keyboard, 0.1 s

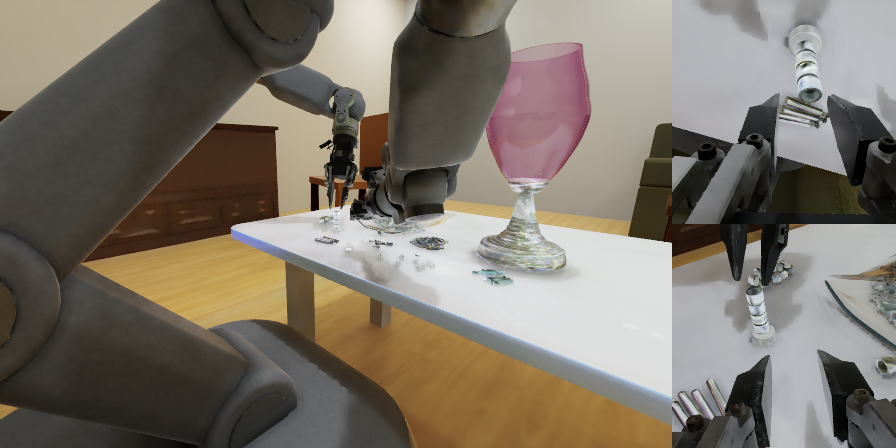R 53 160 739, -25 39 89, 96 1 27, 30. L 0 144 827, -13 89 -44, 96 0 -27, 29. Camera 217, 0 23 97, 100 0 0

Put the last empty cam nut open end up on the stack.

R> d3 r5 w3 k3 q2 l1 x1 L> a1 r3 w1 i3 e2 l1 x1
